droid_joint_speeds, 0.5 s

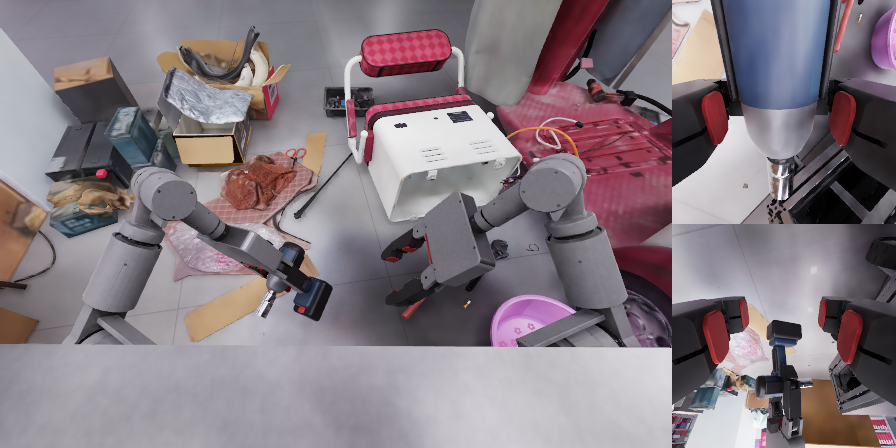R joints 130 -95 67 87 38 -110 -50, 469 -153 335, 0 44 -90, -100 0 0, 106. L joints -106 -102 117 -101 -20 107 -12, 469 119 291, -1 -43 -90, -48 -79 38, 17. Torso joints 134. Base. Camera 139 0 1067, 57 0 -82, 0 -100 0

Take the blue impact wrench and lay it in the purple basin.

[0.05, -0.24, -0.28, -0.19, -0.08, 0.22, 0.23, 0.00, 0.09, 0.20, -0.65, 0.23, -0.65, -0.29, -0.13, 0.92, 0.000, 0.000, 0.000, -0.002]
